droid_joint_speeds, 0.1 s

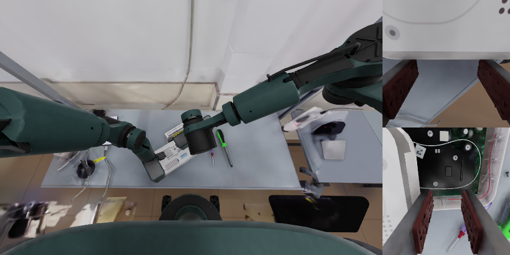R joints 15 110 142 78 82 -60 -109, 497 -24 69, 13 -8 -99, 55 -83 14, 23. L joints -82 123 63 -122 -22 -24 -143, 380 152 68, -7 11 -99, -83 -55 0, 49. Base. Head 0 66. Camera 306 -1 626, 41 0 -91, 0 -100 0

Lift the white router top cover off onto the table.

[-0.01, 0.13, -0.02, 0.00, 0.01, -0.03, 0.13, 0.72, -0.02, -0.04, -0.08, -0.22, -0.01, 0.20, -0.01, 0.44, 0.000, 0.000, 0.00, 0.00, 0.00]
